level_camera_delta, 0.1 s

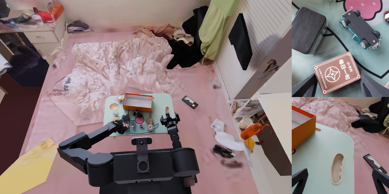R 174 1203 606, -8 34 94, 94 -29 18, 99. L -189 1284 535, 39 85 36, 75 -7 -65, 61. Camera 1304, -1 84 54, 100 1 0

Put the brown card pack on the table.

L499502500499500501493
